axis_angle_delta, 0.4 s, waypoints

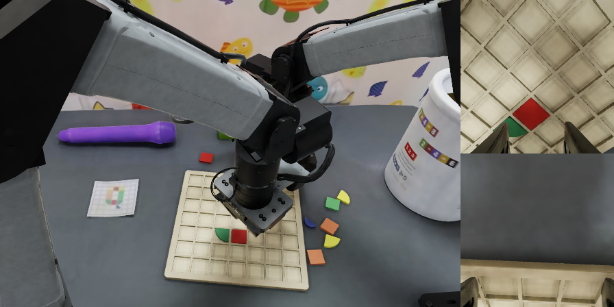R 281 -33 22, -15 8 -99, -15 -99 -5, 84. L 160 33 53, 11 -5 -99, -79 -61 -6, 40. Camera -151 123 521, 70 -11 -70, -9 -99 6

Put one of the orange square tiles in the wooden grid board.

right position: -1.0 -1.3 -2.5; rotation: -0.64 0.76 0.11 4.1; gripper: 8.4
left position: 0.1 -6.0 0.7; rotation: -0.65 -0.67 0.36 10.5; gripper: 3.7
